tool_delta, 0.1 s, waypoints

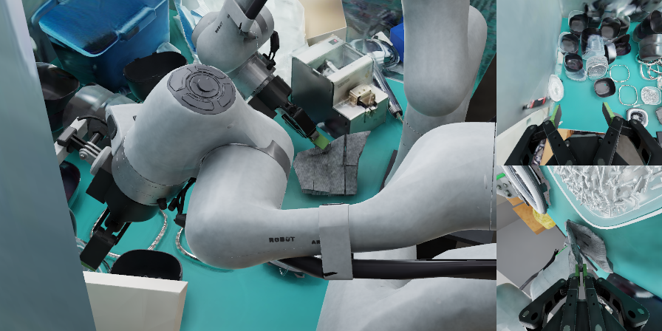R 149 1149 1238, 71 52 -48, -7 72 69, 9. L -193 834 712, -44 88 17, 35 -1 94, 88. Camera 1222, 0 70 71, 100 0 0

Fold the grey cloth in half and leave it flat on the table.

R490499497501497497491
